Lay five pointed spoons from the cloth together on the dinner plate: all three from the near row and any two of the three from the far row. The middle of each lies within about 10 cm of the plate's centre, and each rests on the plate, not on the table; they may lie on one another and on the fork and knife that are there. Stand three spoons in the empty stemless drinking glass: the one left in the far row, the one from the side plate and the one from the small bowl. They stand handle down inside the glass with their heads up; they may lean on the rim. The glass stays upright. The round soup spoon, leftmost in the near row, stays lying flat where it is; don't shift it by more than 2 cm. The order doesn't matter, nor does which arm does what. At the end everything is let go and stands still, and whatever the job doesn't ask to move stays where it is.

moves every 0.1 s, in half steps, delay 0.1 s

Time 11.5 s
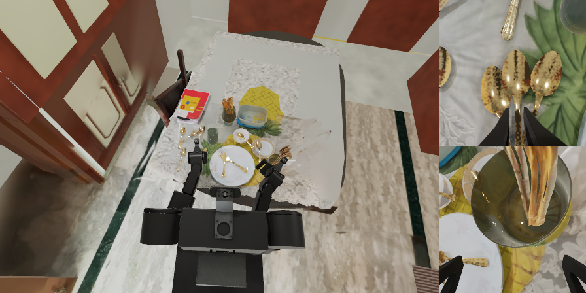C561 R567785374505580560576536446099e548786281 L471806402497587549600500506014e443781309

L503520503
L503512500
L506514500
L504514502
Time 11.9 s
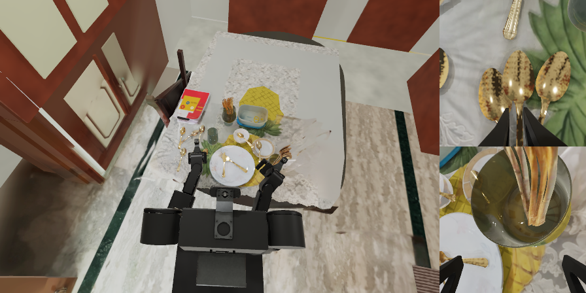C561 R567785374505580560576536446099e548786281 L471808403496587549600501506014e443781310

L506514500
L507508499
L506506498e495498504
L506506498e495498504
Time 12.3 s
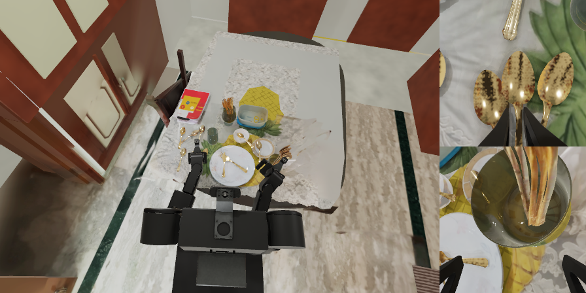C561 R567785374505580560576536446099e548786281 L471810403496587548600501506014e443781310

L504502499
hold
hold
hold
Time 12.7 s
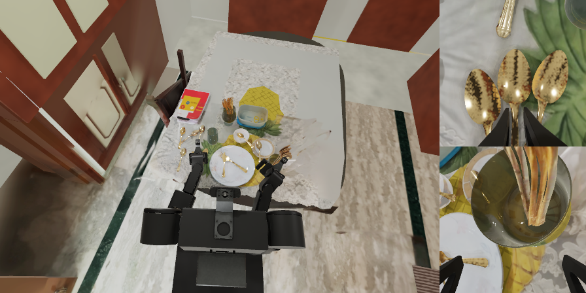C561 R567785374505580560576536446099e548786281 L472810403497588548600500506014e443781310

L498502501500498500486
L498506501500498500486
L500504500500500500492
L500506497500500500492
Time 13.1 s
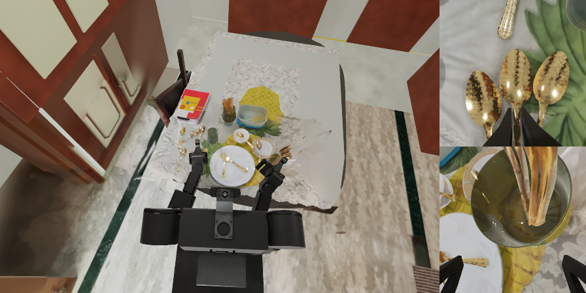C561 R567785374505580560576536446099e548786281 L472810404497587548600500506009e443781310

L500490494500500500492
L501476489
L499456490
L499440493
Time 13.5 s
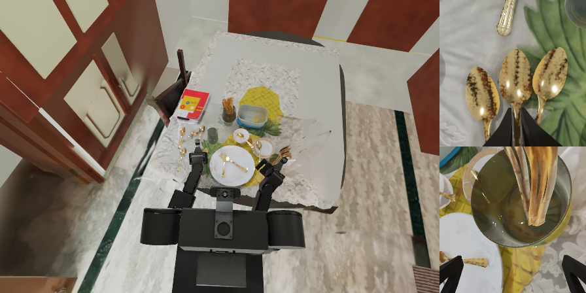C561 R567785374505580560576536446099e548786281 L473808402498589546600499506009e443781311

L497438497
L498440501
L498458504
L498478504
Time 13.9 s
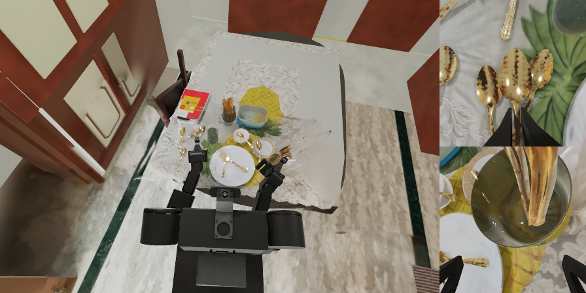C561 R567785374505580560576536446099e548786281 L473798401498588547600499506000e442781312

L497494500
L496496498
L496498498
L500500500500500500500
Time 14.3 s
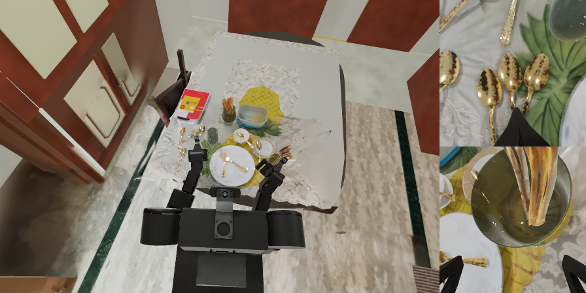C561 R567785374505580560576536446099e548786281 L472798402498588548600499506000e442780312

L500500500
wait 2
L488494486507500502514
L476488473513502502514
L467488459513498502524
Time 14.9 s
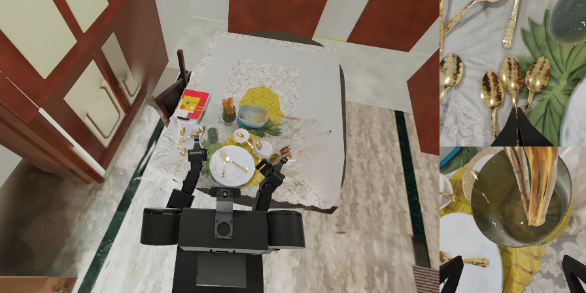C561 R567785374505580560576536446099e548786281 L471796402497586551600500506007e441781311

L469500455510494502513
L482496470508496501507
L486500478504494499500
L481506482503490500500
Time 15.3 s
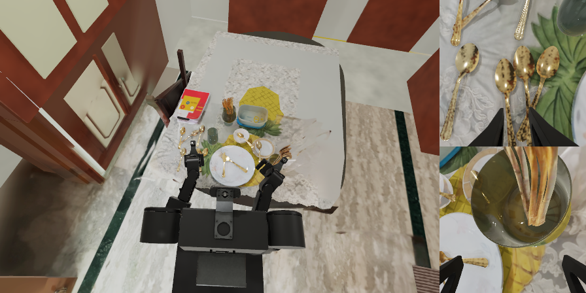C561 R567785374505580560576536446099e548786281 L467795395495582556600500508025e437782302

L487510485500492500500
L496516490
L499516498
L497520500
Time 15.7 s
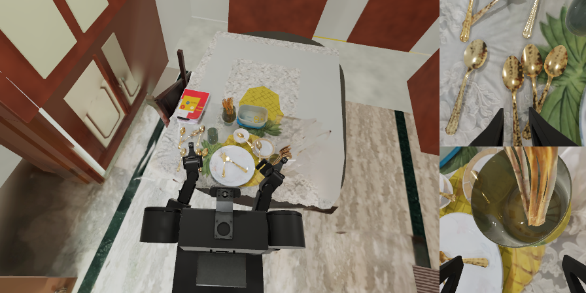C561 R567785374505580560576536446099e548786281 L465796394493582558599501511025e437783301

L499524498
L500528497
L500526497
L500522494
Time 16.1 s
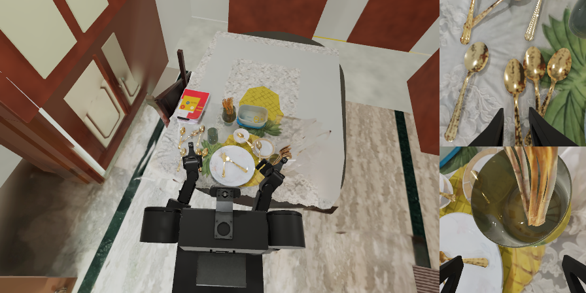C561 R567785374505580560576536446099e548786281 L465798395492581558599501512025e437783301

L502516493
L502512493
L502512493
L502512493
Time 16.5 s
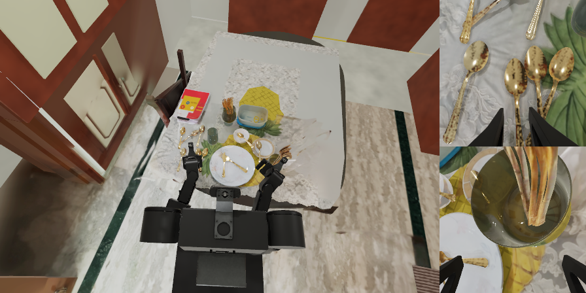C561 R567785374505580560576536446099e548786281 L464799395492581558599501512025e437783300

L502510493
L505506496
L504502499
hold
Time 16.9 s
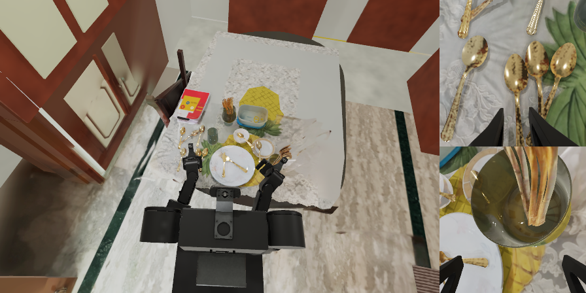C561 R567785374505580560576536446099e548786281 L464800394493582557599501512025e438783300

hold
hold
L501516504
L501532507
L498540504
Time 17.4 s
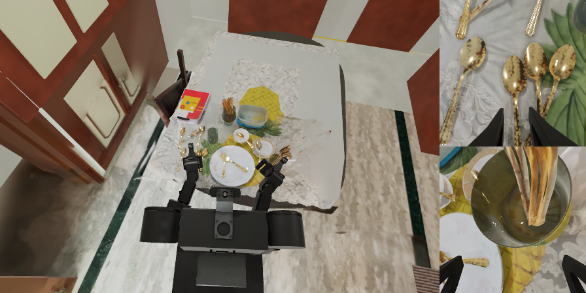C561 R567785374505580560576536446099e548786281 L465801395493581558599500512025e438783300

L498534501
L498528501498498501500
L501516502
L503514500
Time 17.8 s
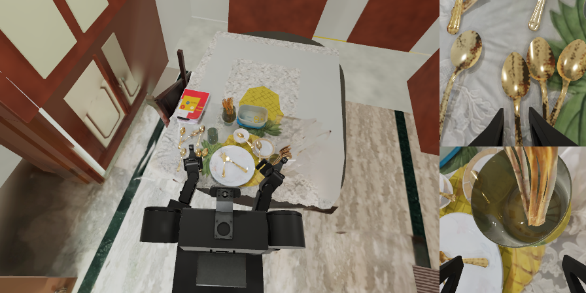C561 R567785374505580560576536446099e548786281 L465807396493582557599500512025e439783299

L500512503
L498516504
L498512501
L500510503
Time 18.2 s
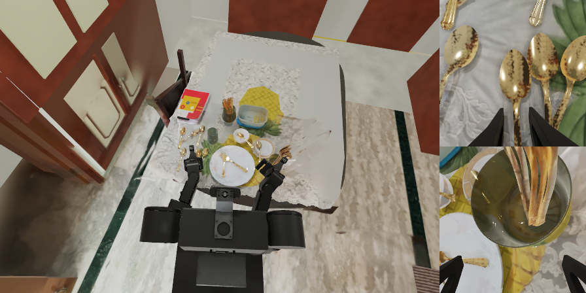C561 R567785374505580560576536446099e548786281 L465809397492582557599500513025e439783299

L501510504
L500508503
hold
hold
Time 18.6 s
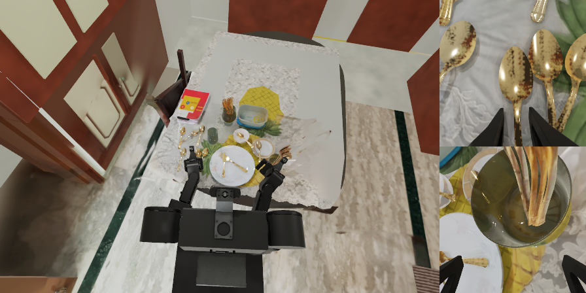C561 R567785374505580560576536446099e548786281 L465811397492582557599500513025e439783299

hold
hold
L500500503500500500476
L500502503500500500476
L498502501500500500489
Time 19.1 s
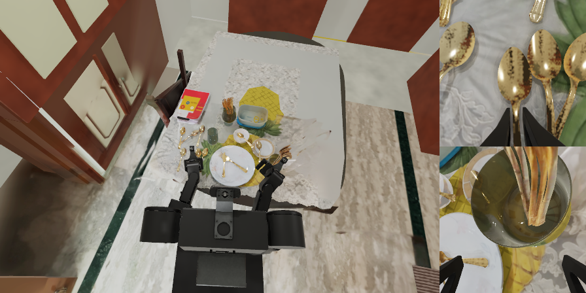C561 R567785374505580560576536446099e548786281 L465811397493582557599500513011e439783299

L497502500500498500492
L496488495500498500492
L496474493500500500492
L499452493
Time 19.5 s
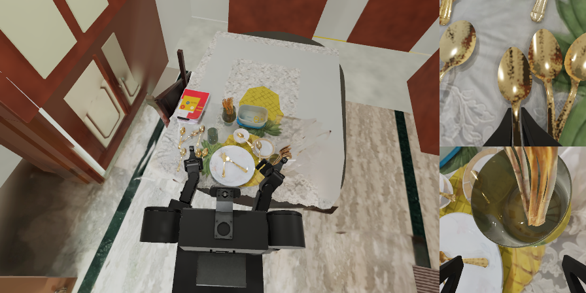C561 R567785374505580560576536446099e548786281 L465811396493583555599499513009e439783299

L499434496
L499430498507500502492
L496434501507500502492
L497456503507502502492
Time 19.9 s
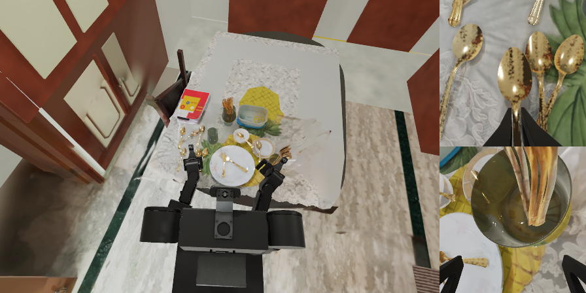C561 R567785374505580560576536446099e548786281 L465804394493584553599499514009e439783299

L498468510508502503492
L497482508505502503492
L498484507505502503492
L497484505
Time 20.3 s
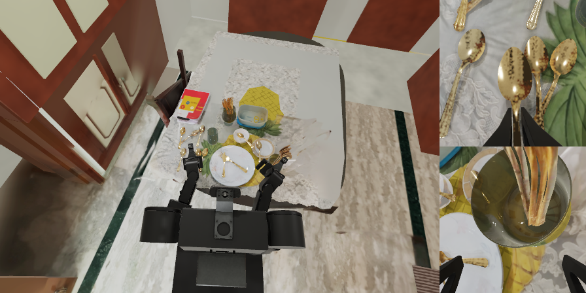C561 R567785374505580560576536446099e548786281 L465801394494584554599499514009e439783300

L497484505
L497486505
L498492504
hold
hold
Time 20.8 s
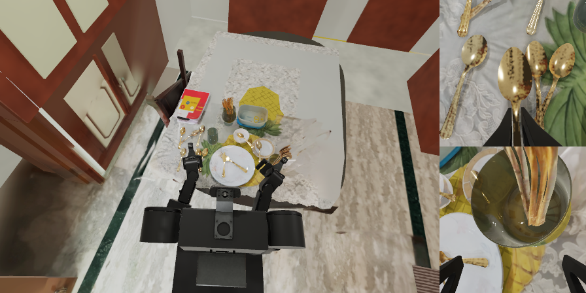C561 R567785374505580560576536446099e548786281 L465799394493583556599499513009e439783300

hold
L531502505499502493492
L560506509497504487492
L553506507497504487492
L565510505495506485492
L569514504494508487492
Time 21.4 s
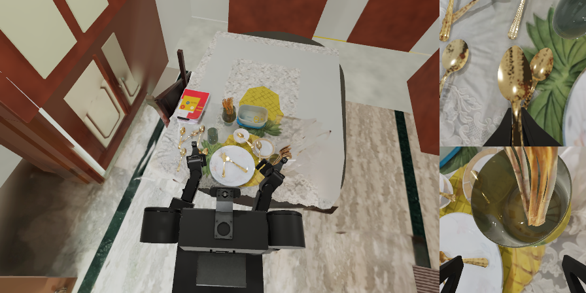C561 R567785374505580560576536446099e548786281 L472798396499582557599494511009e444783303

L587512509494510484492
L569508506495508485492
L564508503495510491492e511494525
L571510505496514493492e506492529
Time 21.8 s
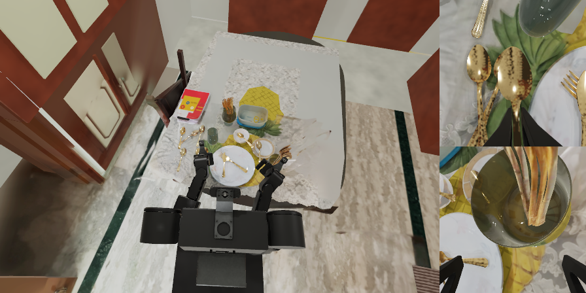C561 R567785374505580560576536446099e548786281 L484799398508583555599487506009e448783305

L582506509498520494492
L555508505498512494492
L564508500499514496492
L578508501499520498492e513490531
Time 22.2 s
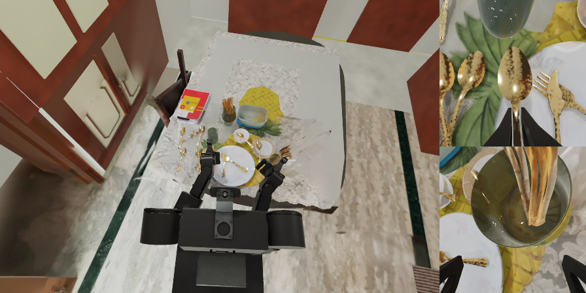C561 R567785374505580560576536446099e548786281 L495799400515582555599485496009e450781311

L592506505499524498492e517486544
L561502506501516502492
L557510501500516503492
L571516499501522507492
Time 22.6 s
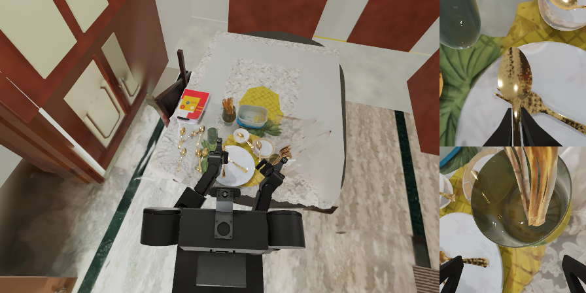C561 R567785374505580560576536446099e548786281 L507798401520581555598487484009e452779317

L581514502501524510492e521482543
L581514504502524511492e522478550
L576524505505526515492
L551526498499516508492
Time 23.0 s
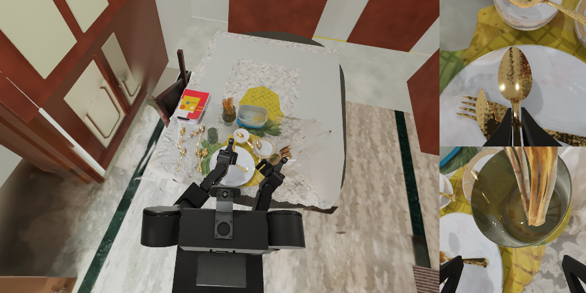C561 R567785374505580560576536446099e548786281 L521800403522581555594497466009e455776324

L536534490495508504492
L524538495498506504492
L519542494495504504492e504490517
L515534493e500490516
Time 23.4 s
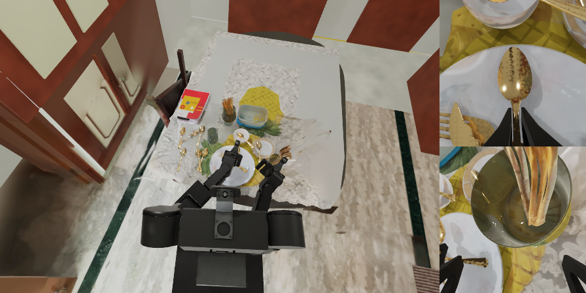C561 R567785374505580560576536446099e548786281 L526805403522581554592500462009e457775326

L507518499498502501516
L494516500498498501516
L495512497496498501514
L498506494
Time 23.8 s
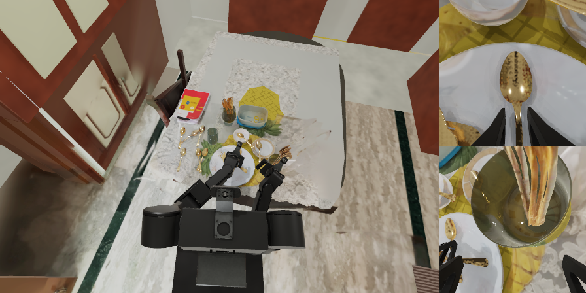C561 R567785374505580560576536446099e548786281 L528807403523581554592500461022e457774328

L498492494e488492513
L498480494e483490517
L497464497
L503454495
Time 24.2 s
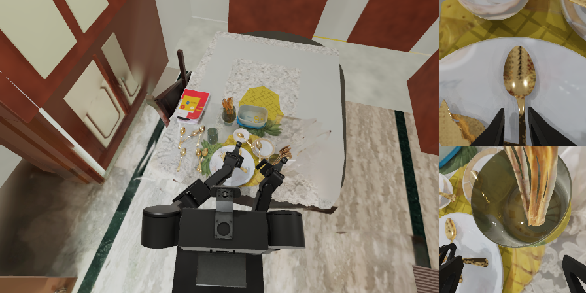C561 R567785374505580560576536446099e548786281 L526805402521583552592501462023e456773330

L508454493
L503456497
L501472502
L501490502e492494509
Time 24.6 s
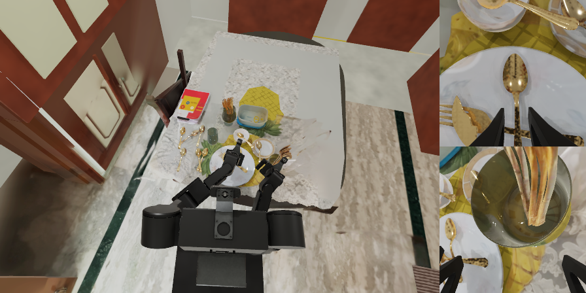C561 R567785374505580560576536446099e548786281 L527798401522583552592500461023e455772332

Le494496505
L499504498
hold
L502502499
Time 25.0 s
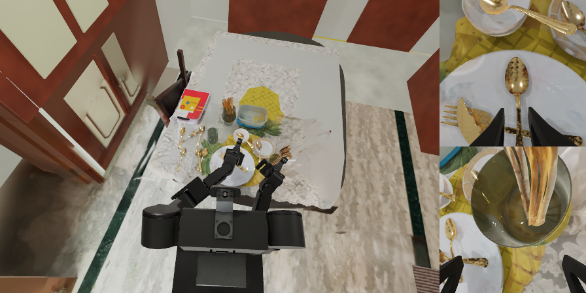C561 R567785374505580560576536446099e548786281 L527797401521582553592501461023e454771333

L502502499
hold
hold
L470496496497494497500
L441492496496490495500
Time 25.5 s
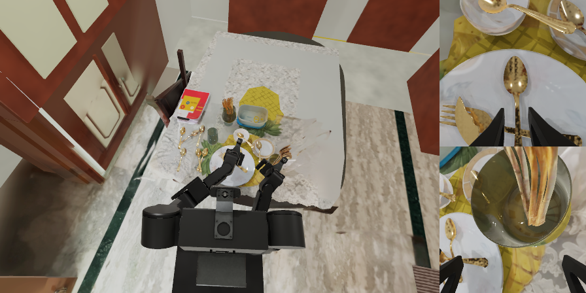C561 R567785374505580560576536446099e548786281 L527797401522582552592500461023e453771333

L448494498499492496500
L445500492496490495500
L443498483495488494500
L430490486496488493500
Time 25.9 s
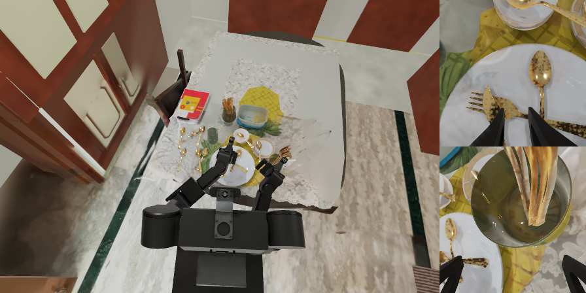C561 R567785374505580560576536446099e548786281 L515794401521583552595496468023e446772331

L442496492497490497500
L445496492499490496500
L441496487500488494500
L423496485500486494500
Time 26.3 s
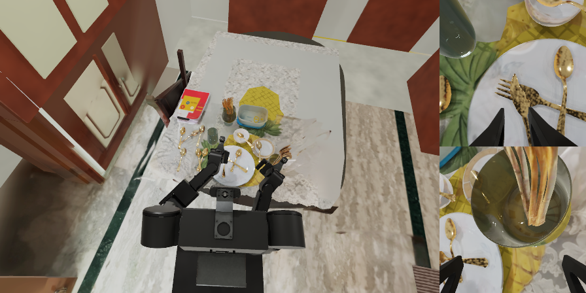C561 R567785374505580560576536446099e548786281 L504792400520582554597493475023e438773327

L439504487497488497500e453500480
L445502489499488496500e462498480
L440498491500486497500
L427500489499482496500
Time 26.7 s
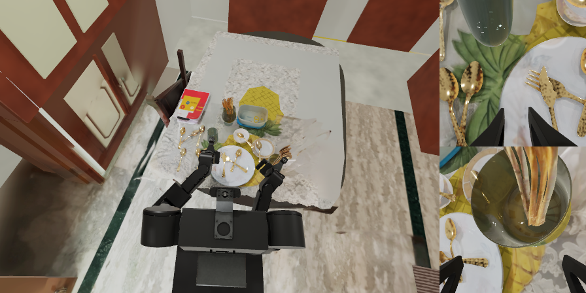C561 R567785374505580560576536446099e548786281 L491792399516582555598491485023e430773323

L445508489497486497500
L449512494500482497500
L448514495499478496500
L445516492497478497500
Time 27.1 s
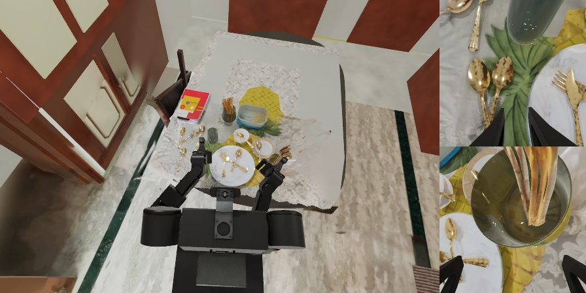C561 R567785374505580560576536446099e548786281 L480793399511582556599488498023e426774318

L461512494499486498500
L472512498499486498500
L473516499497482500500
L475520498497484500500
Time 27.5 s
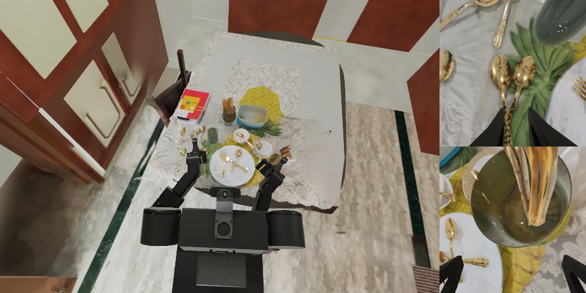C561 R567785374505580560576536446099e548786281 L473794399506582557599486509023e425775316

L486524499497490500500
L497528497e502502496
L505528496e503502497
L503526497
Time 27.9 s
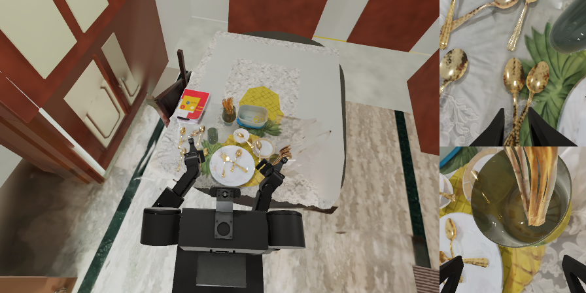C561 R567785374505580560576536446099e548786281 L470797400504582558598486514023e425775315

L502524499
L502524499
L505518496
L505514493
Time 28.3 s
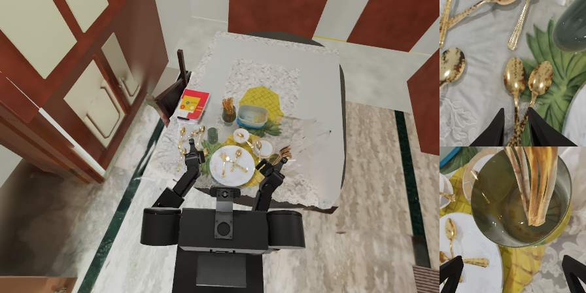C561 R567785374505580560576536446099e548786281 L470799401503582558598487514023e425775315

L508510493
L508510493
L508510493
L508510493
L505508493
L502506496
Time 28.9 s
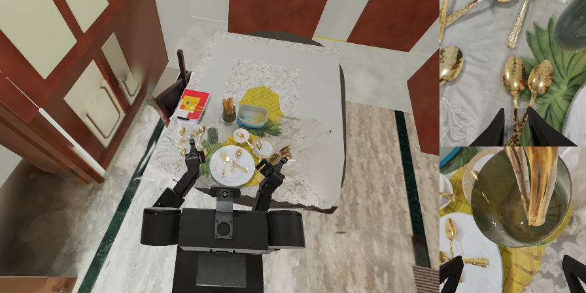C561 R567785374505580560576536446099e548786281 L471800401503582557598486514023e425775315

L500504497
hold
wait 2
L501518504
L501532507
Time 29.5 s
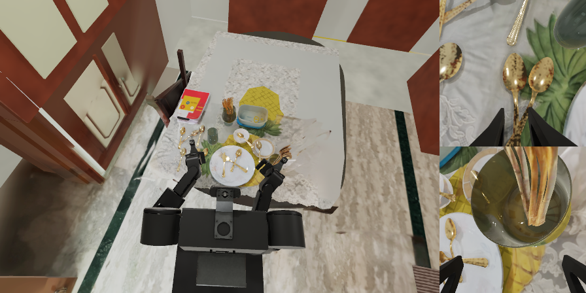C561 R567785374505580560576536446099e548786281 L471800401504582557598486513023e425775315

L495538507
L492532507
L494522508
L495512504
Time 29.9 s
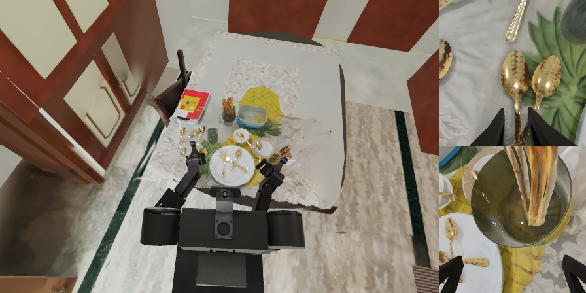C561 R567785374505580560576536446099e548786281 L471807402504582557598487513023e427776314

L495510504
L495510507
L497514505
L497514505
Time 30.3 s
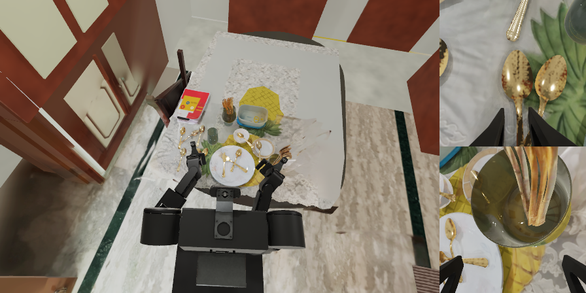C561 R567785374505580560576536446099e548786281 L471809403504582557598487513023e427776314

L497512505
L495508504
L497504503
hold
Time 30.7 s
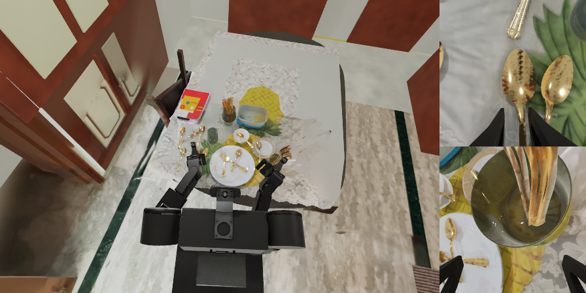C561 R567785374505580560576536446099e548786281 L471811403504582557598487513023e428777314

hold
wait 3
L497500503500502500477
L497502503500502500477
L496500501500500503490
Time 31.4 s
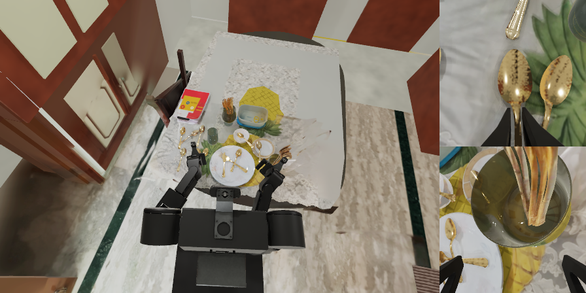C561 R567785374505580560576536446099e548786281 L471811403505582557598486513010e428777314

L496500501500500503492
L494486500501500502492
L492472497500500500492
L495450494
